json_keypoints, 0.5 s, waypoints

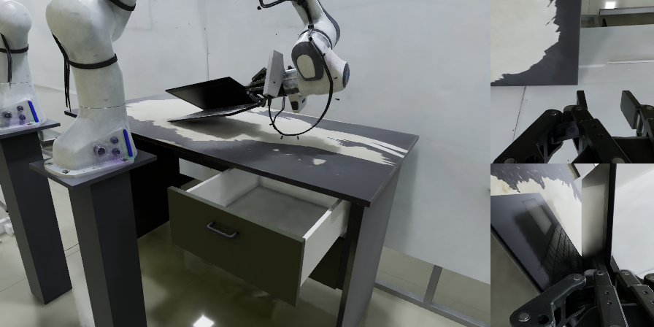R 433 -385 467, -1 97 -24, 51 21 83, 7. L 350 309 717, 49 0 -87, 1 100 1, 40. Camera -475 -1017 665, 76 52 -39, 57 -82 3
{"right": {"points": [434.5, -501.3, 495.6, 426.3, -387.6, 455.9, 440.0, -382.0, 478.0]}, "left": {"points": [291.3, 308.6, 822.0, 349.8, 339.0, 717.3, 349.3, 278.8, 716.9]}}

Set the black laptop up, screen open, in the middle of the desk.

{"right": {"points": [444.5, -506.7, 493.8, 441.3, -391.9, 457.4, 452.5, -388.2, 474.1]}, "left": {"points": [291.2, 308.5, 822.0, 349.7, 339.1, 717.3, 349.3, 278.5, 716.9]}}
